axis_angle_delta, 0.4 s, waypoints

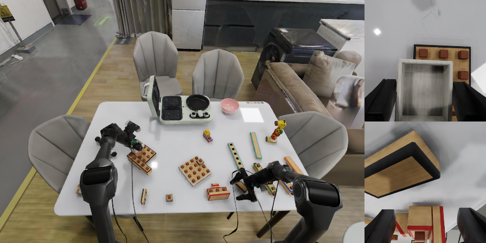R 267 -209 34, -4 61 -79, -100 -9 -1, 59. L 497 292 92, 32 -30 -90, -64 -77 3, 51. Camera -74 79 875, 69 -4 -73, -3 -100 2

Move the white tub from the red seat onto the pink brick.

right position: 0.0 0.0 0.0; gripper: 5.9
left position: -1.3 0.4 -3.7; rotation: 0.04 1.00 -0.06 5.3; gripper: 3.8
